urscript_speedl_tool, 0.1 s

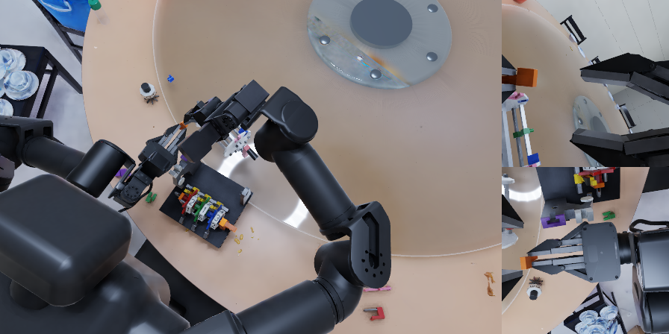R -131 681 316, -57 81 17, -59 -54 60, 43. L -191 751 340, 46 21 86, 72 48 -50, 9. Camera 1010, 0 95 30, 100 0 0

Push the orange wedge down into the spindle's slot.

speedl(in_tool([-0.008, 0.045, 0.016, 0.05, -0.01, -0.17]), a=5) # right
rq_move(149) # right
speedl(in_tool([0.000, 0.000, 0.000, 0.00, 0.00, 0.00]), a=5) # left
rq_move(255) # left
